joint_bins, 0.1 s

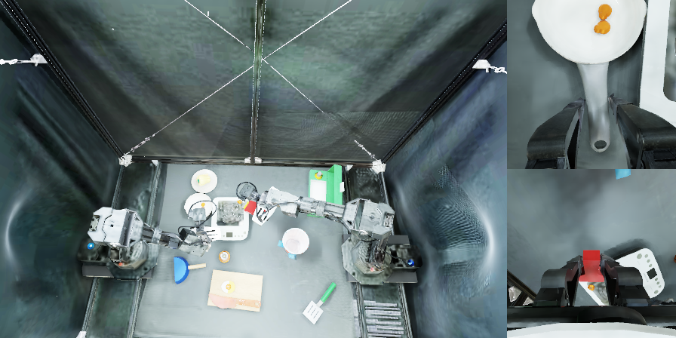R joints -20 17 3 -3 63 13, 156 -55 107, 9 7 -99, -86 51 -4, 22. L joints -2 9 41 39 59 -127, 104 207 34, 54 16 -83, 18 -98 -8, 23. Camera -206 16 1263, 43 -2 -90, 2 -100 3

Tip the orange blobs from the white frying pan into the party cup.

128 129 127 128 129 129 0 128 128 128 128 128 128 0
